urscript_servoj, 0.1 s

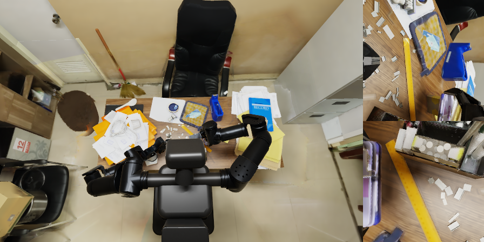R joints -73 -42 117 -124 -10 66 40, 308 -179 91, 2 -9 -100, 94 33 -1, 99. L joints 10 57 -46 -118 29 10 2, 288 92 97, 52 -67 -53, -79 -62 0, 0. Camera -36 10 1388, 35 0 -94, -2 -100 0
servoj([-1.2728, -0.7251, 2.0470, -2.1699, -0.1661, 1.1510, 0.7059]) # right
rq_move(17) # right
servoj([0.1707, 0.9881, -0.8110, -2.0625, 0.5004, 0.1682, 0.0301]) # left
rq_move(255) # left

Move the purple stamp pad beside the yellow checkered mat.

servoj([-1.3052, -0.6461, 2.0671, -2.1142, -0.1449, 1.1005, 0.7393]) # right
rq_move(114) # right
servoj([0.1245, 0.9144, -0.8495, -1.9946, 0.4458, 0.1505, -0.0225]) # left
